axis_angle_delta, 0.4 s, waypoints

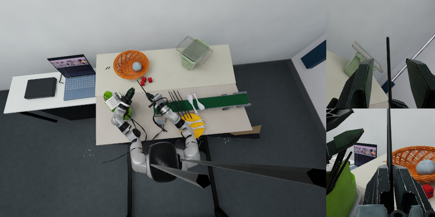R 404 66 211, 76 65 7, 65 -75 -13, 5. L 426 149 256, 73 -61 31, -60 -36 71, 35. Camera 53 -4 987, 30 -2 -95, -12 -99 -1

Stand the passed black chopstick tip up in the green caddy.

right position: 0.0 0.8 1.0; rotation: 0.47 -0.76 0.44 2.6; gripper: 0.0
left position: 0.3 -0.9 0.7; rotation: -0.54 -0.27 -0.79 2.9; gripper: 3.6
